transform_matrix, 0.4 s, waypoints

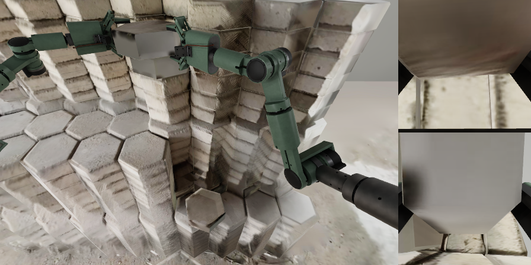R 754 52 1364, 78 63 -4, 3 2 100, 73. L 879 203 1360, 46 -89 -4, 1 5 -100, 74. Base. Head -4 42. Camera 103 -7 1548, 75 -4 -66, -5 -100 0
right matrix: -0.628 0.030 0.778 0.754 0.778 0.023 0.627 0.052 0.001 0.999 -0.037 1.364; gripper: 0.073
left matrix: -0.889 0.013 0.458 0.879 -0.457 0.049 -0.888 0.203 -0.034 -0.999 -0.037 1.360; gripper: 0.074
base: 0.000 0.000 0.000
head: -0.070 0.732

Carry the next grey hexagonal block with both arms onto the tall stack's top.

right matrix: -0.625 0.030 0.780 0.754 0.781 0.016 0.625 0.052 0.006 0.999 -0.033 1.359; gripper: 0.061
left matrix: -0.890 -0.001 0.457 0.878 -0.457 0.030 -0.889 0.204 -0.012 -1.000 -0.027 1.357; gripper: 0.060
head: -0.068 0.731
